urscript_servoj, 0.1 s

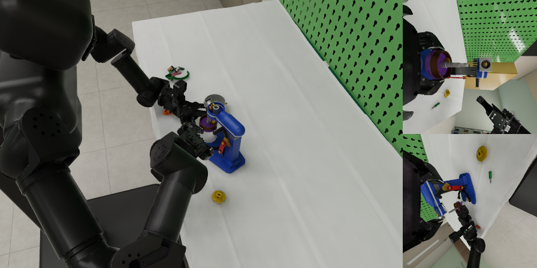R joints -45 -60 66 -126 73 -32 29, 385 -50 214, 41 62 -67, -52 76 39, 86. L joints -31 38 -91 -58 61 -53 -19, 457 101 88, 57 -82 1, -82 -57 2, 72. Camera 242 -662 1050, 14 60 -79, 97 -23 0
servoj([-0.7915, -1.0419, 1.1458, -2.2040, 1.2816, -0.5501, 0.5109]) # right
rq_move(47) # right
servoj([-0.5390, 0.6668, -1.5801, -1.0177, 1.0621, -0.9292, -0.3402]) # left
rq_move(80) # left

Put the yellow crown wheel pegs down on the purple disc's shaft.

servoj([-0.7544, -1.1473, 1.1178, -2.1698, 1.3091, -0.5083, 0.3181]) # right
rq_move(46) # right
servoj([-0.5552, 0.6352, -1.5795, -1.0052, 1.0518, -0.9095, -0.3213]) # left
rq_move(110) # left
